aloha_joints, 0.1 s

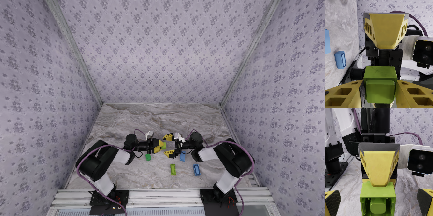R joints 29 99 28 71 -62 1, 232 -1 166, -3 100 -1, 100 3 -2, 81. L joints -29 97 25 71 61 -91, 232 14 162, 2 -100 -2, 3 -2 100, 31. Camera -119 37 875, 68 -3 -73, -2 -100 3
[-0.513, 1.691, 0.433, 1.245, 1.064, -1.593, 0.33, 0.514, 1.721, 0.490, 1.232, -1.090, 0.012, 0.87]

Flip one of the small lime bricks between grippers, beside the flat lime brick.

[-0.515, 1.688, 0.430, 1.265, 1.062, -1.600, 0.21, 0.514, 1.721, 0.490, 1.232, -1.090, 0.012, 0.88]
